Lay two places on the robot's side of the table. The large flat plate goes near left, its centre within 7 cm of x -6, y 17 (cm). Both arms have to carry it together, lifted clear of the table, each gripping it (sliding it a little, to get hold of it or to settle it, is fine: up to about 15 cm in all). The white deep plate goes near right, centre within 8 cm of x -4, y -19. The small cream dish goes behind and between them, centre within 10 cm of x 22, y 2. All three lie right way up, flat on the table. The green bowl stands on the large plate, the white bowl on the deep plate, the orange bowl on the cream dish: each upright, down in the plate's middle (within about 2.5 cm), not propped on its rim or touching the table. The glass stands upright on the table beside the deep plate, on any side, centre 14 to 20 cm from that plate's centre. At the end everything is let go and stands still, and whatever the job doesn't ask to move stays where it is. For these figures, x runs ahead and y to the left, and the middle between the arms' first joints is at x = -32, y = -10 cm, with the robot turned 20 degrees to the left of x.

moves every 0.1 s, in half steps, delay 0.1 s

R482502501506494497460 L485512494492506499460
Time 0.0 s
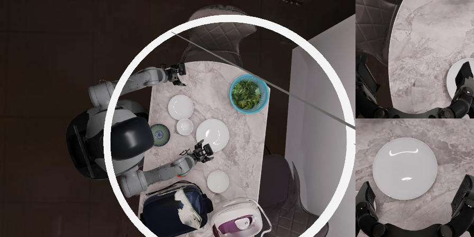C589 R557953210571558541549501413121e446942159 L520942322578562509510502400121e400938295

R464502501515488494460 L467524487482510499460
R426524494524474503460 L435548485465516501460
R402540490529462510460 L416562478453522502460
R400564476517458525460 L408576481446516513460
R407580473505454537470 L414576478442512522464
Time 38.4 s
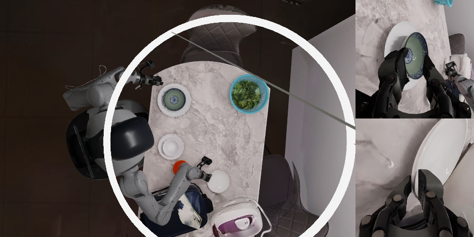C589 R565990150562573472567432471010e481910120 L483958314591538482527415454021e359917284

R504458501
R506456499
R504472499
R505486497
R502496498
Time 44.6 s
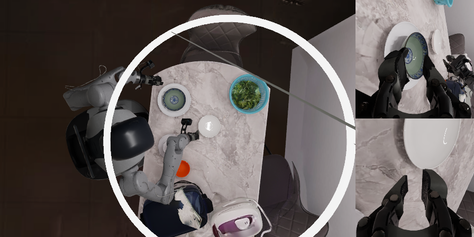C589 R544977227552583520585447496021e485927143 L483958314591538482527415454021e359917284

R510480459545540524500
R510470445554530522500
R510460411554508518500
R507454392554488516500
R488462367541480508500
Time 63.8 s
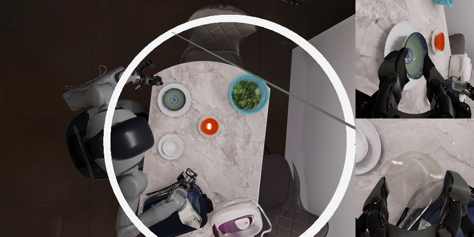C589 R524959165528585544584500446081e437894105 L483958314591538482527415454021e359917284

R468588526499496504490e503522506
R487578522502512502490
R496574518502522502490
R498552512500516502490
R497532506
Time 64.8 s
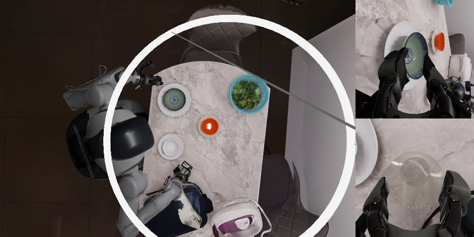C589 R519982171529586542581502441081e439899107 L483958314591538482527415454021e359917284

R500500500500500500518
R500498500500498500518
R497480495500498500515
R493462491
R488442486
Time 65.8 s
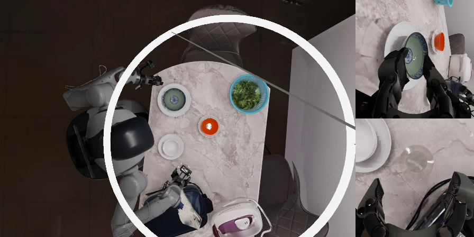C589 R515961167528586543581502442097e430895108 L483958314591538482527415454021e359917284

R499474496
R500492498e493508505
Re493508505
hold
hold
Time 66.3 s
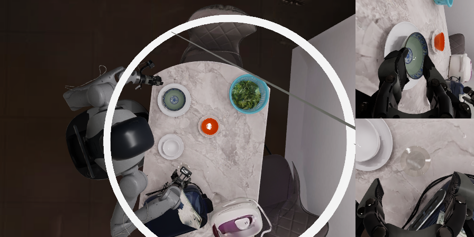C589 R516956166529586542581501442097e428896108 L483958314591538482527415454021e359917284

hold
hold
hold
hold
hold
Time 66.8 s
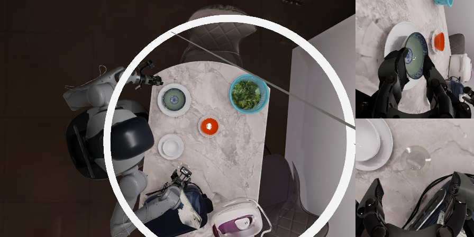C589 R515956166529586542581502442097e428896108 L483958314591538482527415454021e359917284

hold
hold
hold
hold
hold
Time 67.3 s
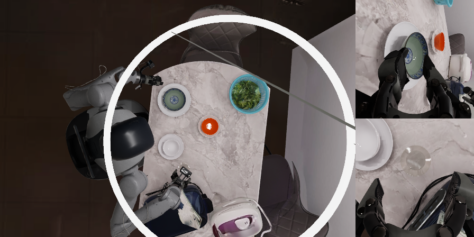C589 R515956166529586542581502442097e428896108 L483958314591538482527415454021e359917284

hold
hold
hold
hold
hold
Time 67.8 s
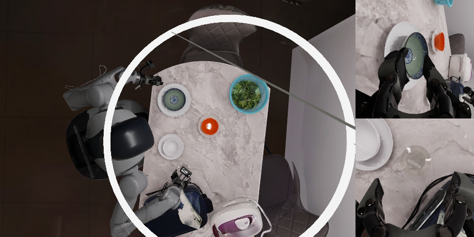C589 R515956166529586542581502442097e428896108 L483958314591538482527415454021e359917284

done
